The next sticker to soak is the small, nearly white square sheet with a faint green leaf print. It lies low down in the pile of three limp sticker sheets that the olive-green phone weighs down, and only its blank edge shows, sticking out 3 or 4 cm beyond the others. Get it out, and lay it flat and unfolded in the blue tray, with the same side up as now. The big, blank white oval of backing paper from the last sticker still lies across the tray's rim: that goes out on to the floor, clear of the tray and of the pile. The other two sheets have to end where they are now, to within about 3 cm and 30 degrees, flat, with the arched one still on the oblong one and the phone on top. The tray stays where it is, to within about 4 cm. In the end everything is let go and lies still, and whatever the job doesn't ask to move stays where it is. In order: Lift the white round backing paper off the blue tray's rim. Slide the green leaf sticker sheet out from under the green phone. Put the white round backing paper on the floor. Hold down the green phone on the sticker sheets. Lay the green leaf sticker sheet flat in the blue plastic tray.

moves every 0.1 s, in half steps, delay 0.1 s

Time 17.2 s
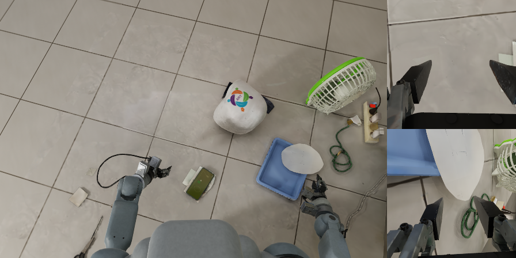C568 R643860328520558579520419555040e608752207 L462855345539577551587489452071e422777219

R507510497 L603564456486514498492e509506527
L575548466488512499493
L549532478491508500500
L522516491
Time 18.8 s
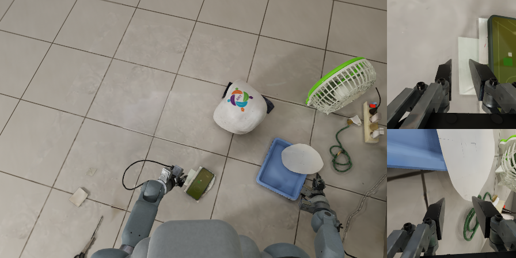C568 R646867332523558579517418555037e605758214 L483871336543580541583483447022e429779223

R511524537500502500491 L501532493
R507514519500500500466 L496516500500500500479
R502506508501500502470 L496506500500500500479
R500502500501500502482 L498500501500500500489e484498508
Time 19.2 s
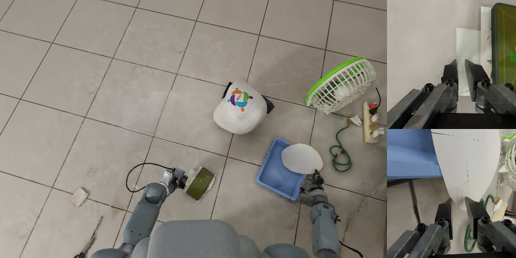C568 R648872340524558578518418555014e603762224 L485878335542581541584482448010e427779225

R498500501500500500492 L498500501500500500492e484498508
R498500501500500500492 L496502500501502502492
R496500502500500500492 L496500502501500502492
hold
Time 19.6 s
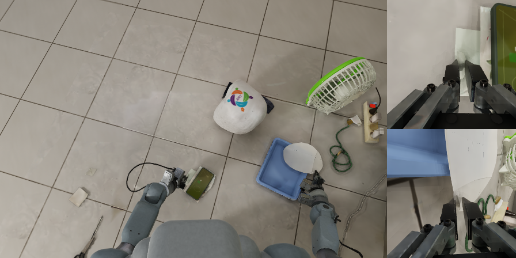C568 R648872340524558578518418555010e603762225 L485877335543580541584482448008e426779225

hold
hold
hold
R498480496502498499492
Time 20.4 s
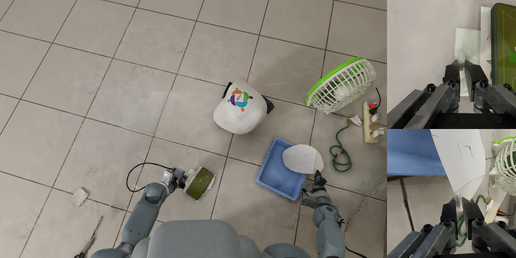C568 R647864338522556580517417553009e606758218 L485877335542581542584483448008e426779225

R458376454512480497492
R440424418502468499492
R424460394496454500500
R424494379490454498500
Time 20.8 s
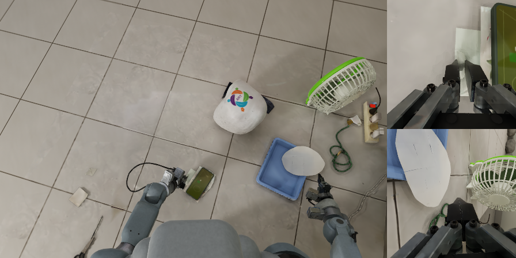C568 R637840326506550586505414550000e616738200 L485877335542581542584483448008e426779225

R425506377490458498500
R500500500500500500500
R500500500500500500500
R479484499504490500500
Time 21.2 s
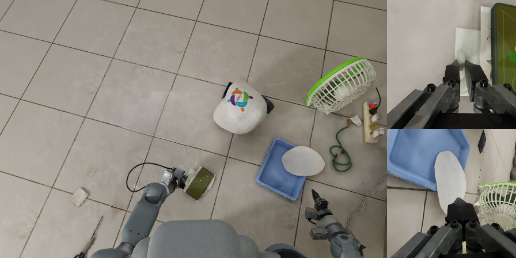C568 R629840313492553584495415553000e620727196 L485877335542581542584483448008e426779225

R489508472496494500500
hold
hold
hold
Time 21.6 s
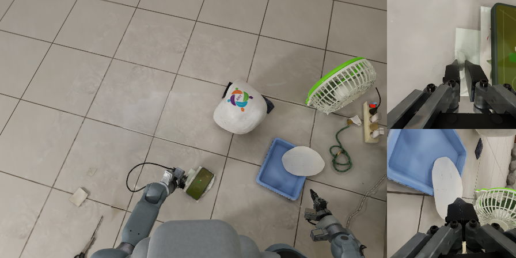C568 R627840311489553584494415553000e620726196 L485877335542581542584483448008e426779225

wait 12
R513512509500504500536
R527524518498508501536
R555552536496516502529
R577572549496524502510
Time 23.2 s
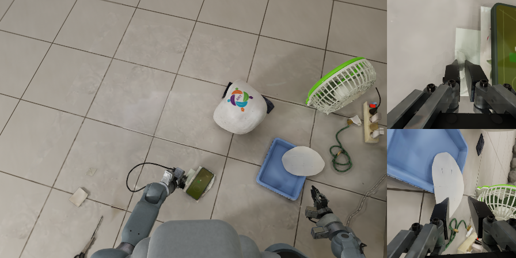C568 R630843314492554584496416554030e619730198 L485877335542581542584483448008e426779225

R588580557496526500500
R588580557496526500500
R567558543498520501500
R545540529498514501500
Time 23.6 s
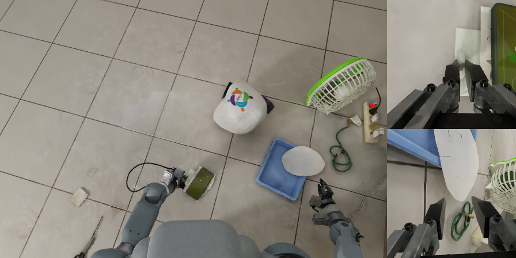C568 R645856323504556582504417556036e615745208 L485877335542581542584483448008e426779225

R523522511498506501500
R506508504
R501504497
hold
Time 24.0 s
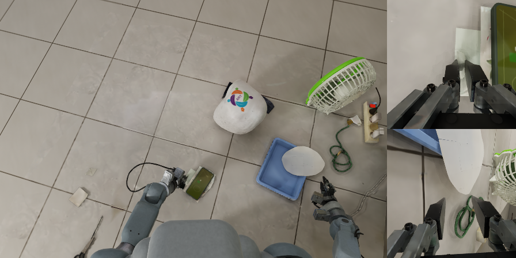C568 R651861327509557582508418556036e613750213 L485877335542581542584483448008e426779225

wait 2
R497516517499504498500
R497530535
R496536551500504500500
R507538555
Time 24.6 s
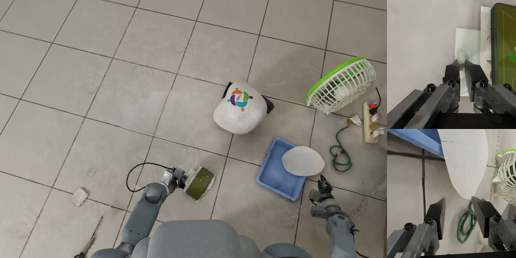C568 R650865331510557581508418557036e610754218 L485877335542581542584483448008e426779225

R507534550500504500492
R511530541500504500492
R506516522500500500467
R505506506498500501471
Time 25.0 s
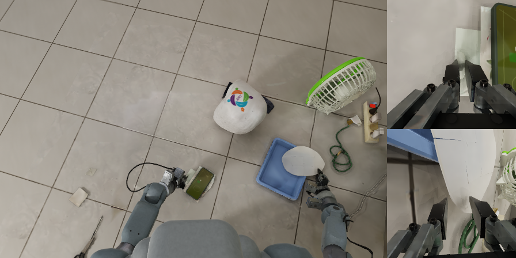C568 R650871340512557581509418556030e606760229 L485877335542581542584483448008e426779225

R505502497498500501483
R504498500500500500492
R503498501500500500492
R502498499500500500492
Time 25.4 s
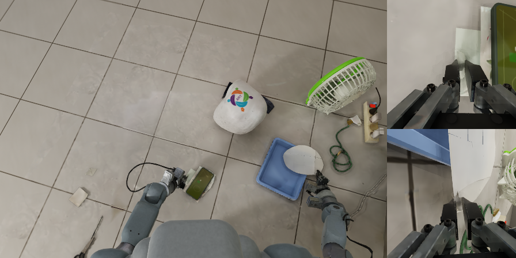C568 R651872340511558581510418557009e606760231 L485877335542581542584483448008e426779225

hold
hold
hold
hold
R499480498502498499492
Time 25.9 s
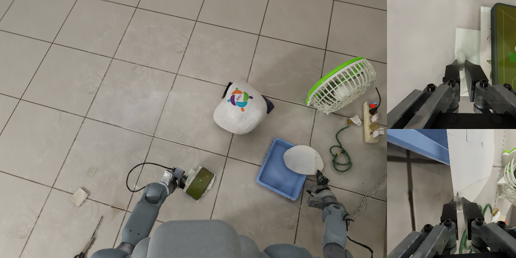C568 R651872341511558581510418557009e606760231 L485877335542581542584483448008e426779225

R496460495
R495432494506494499492
R488414493508492498492
R488410488508492498492
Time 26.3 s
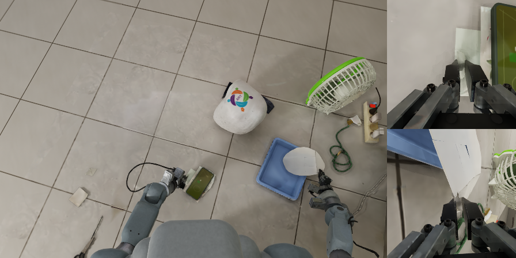C568 R651862339510556583508417555009e611755223 L485877335542581542584483448008e426779225

R481410489507490501492
R474418475506488499492
R468422462505486497492
R445452433500480500492
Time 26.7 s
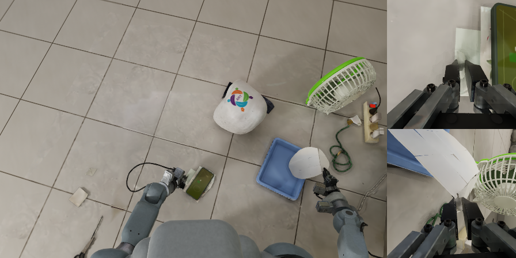C568 R647844336504551586504414551009e618742211 L485877335542581542584483448008e426779225

R433474412496476500492
R427496400493476499492
R425506401493476499492
R425508401494476501492
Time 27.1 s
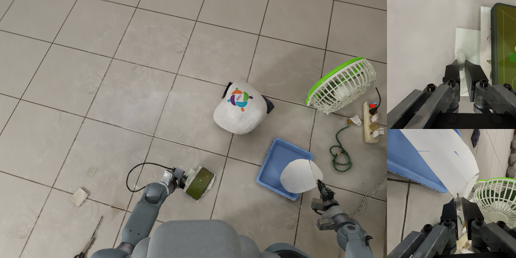C568 R636839321493553585496415552009e622730202 L485877335542581542584483448008e426779225

R427506400496478500492
R430510401496478500492
R428512402494476501492
R431536404494480501492
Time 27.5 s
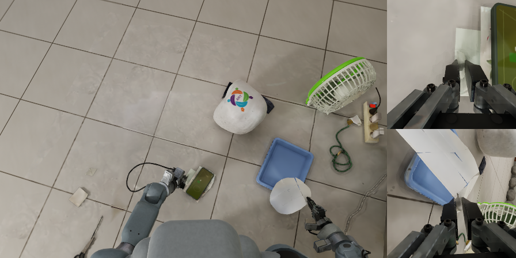C568 R620841299477555580485417553009e622721196 L485877335542581542584483448008e426779225

R436558409496484500492
R450594424497492499492
R463616442
R476608465
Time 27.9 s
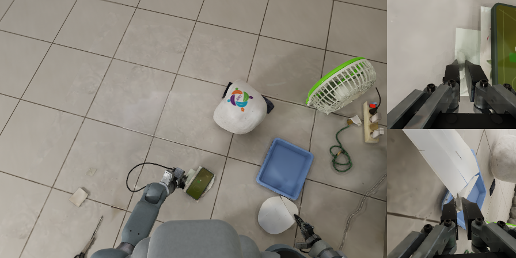C568 R608851283469557576479418553009e619724193 L485877335542581542584483448008e426779225

R486594476
R496570491
R500554496
R505528502
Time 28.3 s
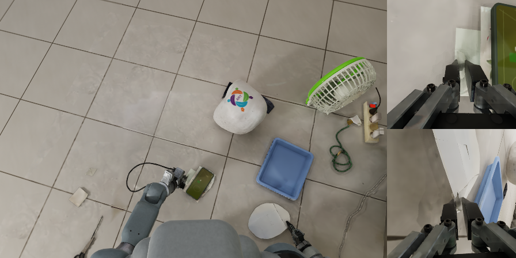C568 R604871278469557576480418554009e610741195 L485877335542581542584483448008e426779225

R503510501
hold
hold
hold
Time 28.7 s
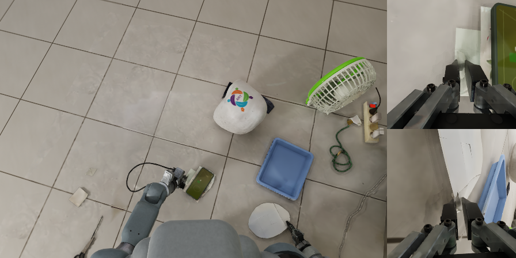C568 R604874278470558576479418554009e609744196 L485877335542581542584483448008e426779225

R499500498498500501518
R499500498498500501518
R506486484500500500515
R514476469500502500505
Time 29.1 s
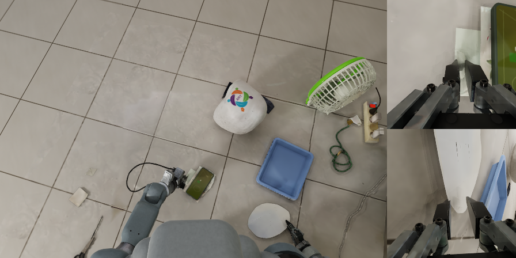C568 R604873277469558576480418554023e610743196 L485877335542581542584483448008e426779225

R515452466
R509428473
R473436504498494496500
R436458529496490491500
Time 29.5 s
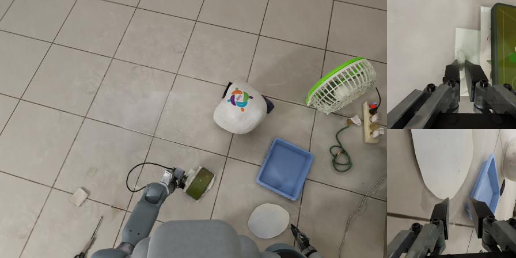C568 R606864272470559575479419555026e614733192 L485877335542581542584483448008e426779225

R397476554497488488495
R379490561495486485495
R367496565495486485493
R367496569496486487495
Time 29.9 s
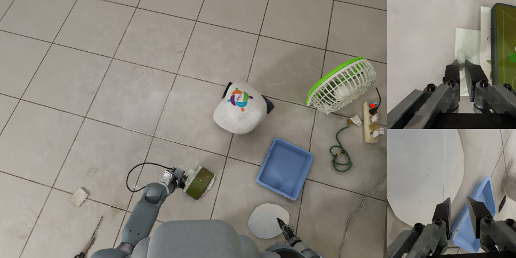C568 R591861279472565570467424557022e616728191 L485877335542581542584483448008e426779225

R367496569496486487494
R369496568495486485500
R369496568495486485494
R367494569496486487500
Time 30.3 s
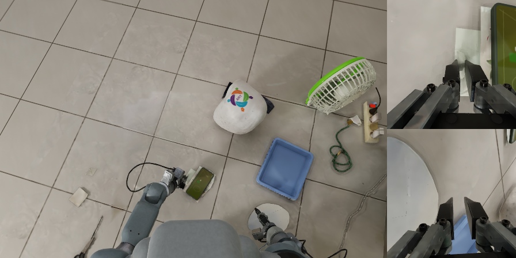C568 R564863293474574563449435556015e613738196 L485877335542581542584483448008e426779225

R369494568496486487495
R369496570495486485500
R371496569495486485500
R369496568493486486500
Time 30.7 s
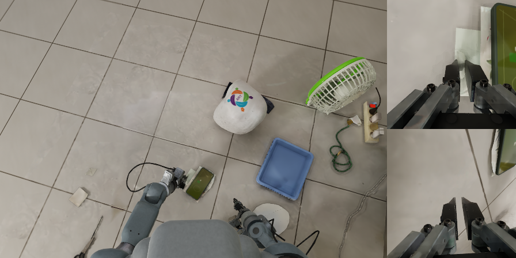C568 R539864305479580556436445554009e604754205 L485877335542581542584483448008e426779225

R374498566493486486500
R378500566495486485500
R414502546497488488492
R442500531497492493492
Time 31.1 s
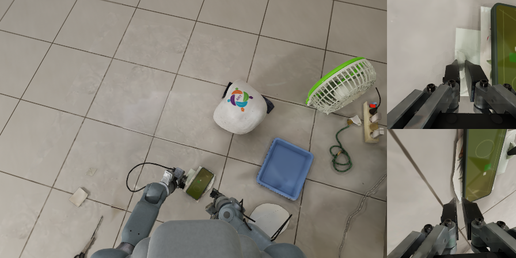C568 R515864317482585550425455549006e589770218 L485877335542581542584483448008e426779225

R479504512
R489500505
R502504499
hold
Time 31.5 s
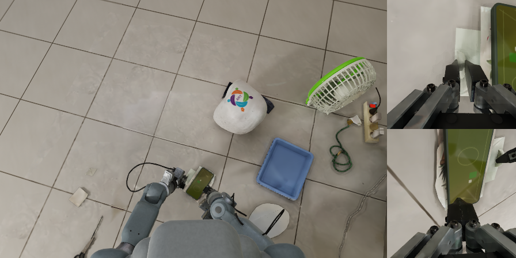C568 R510864320483586549423458548000e584773223 L485877335542581542584483448008e426779225

hold
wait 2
R491514500
R483530502
R481542502501500502500
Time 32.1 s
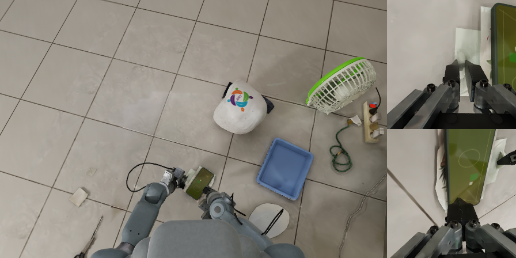C568 R509866320483586549423458548000e583774223 L485877335542581542584483448008e425779225

R482546504 Le480496510
R491538500 Le475496512
R497528499
R504516500 L489500505
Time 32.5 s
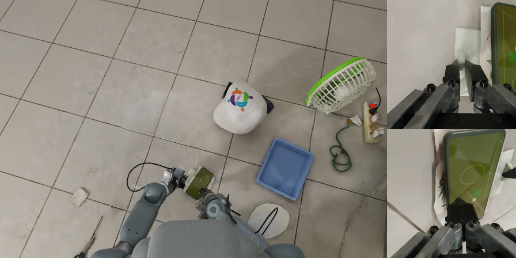C568 R505874320483585549423457548000e579775225 L485878335542581542584483448008e423778227

R503506501 L479498512
L455498526
L437500535e453488536
L428502539e450486540
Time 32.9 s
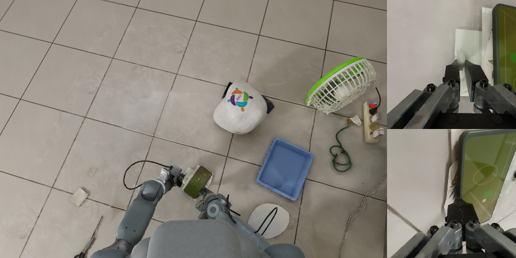C568 R506875320483586549423457548000e578775225 L480877338543580541584482448008e421777229

L432504538
R497486504e509498509 L448504530
R492472506e512498510 L454504525
R465466524503500501520 L472504511
